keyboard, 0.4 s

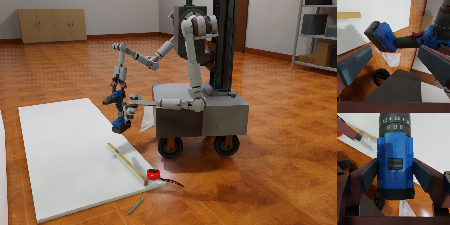R -337 567 1876, -13 97 -20, -85 0 53, 56. L -284 658 1759, -30 41 86, -18 -91 37, 76. Base. Camera 960, 0 34 94, 100 0 0

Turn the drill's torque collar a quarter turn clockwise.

R> x42 L> a51 r87 w4 i15 q8 j5 z2
